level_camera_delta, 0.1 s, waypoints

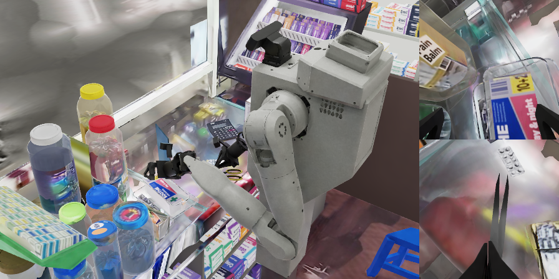R 33 1221 1585, -69 73 -4, -6 0 100, 1. L -209 1149 1441, -64 62 46, 76 41 50, 89. Camera 1275, 0 56 83, 100 0 0

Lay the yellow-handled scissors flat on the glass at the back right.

R502508508500505499530
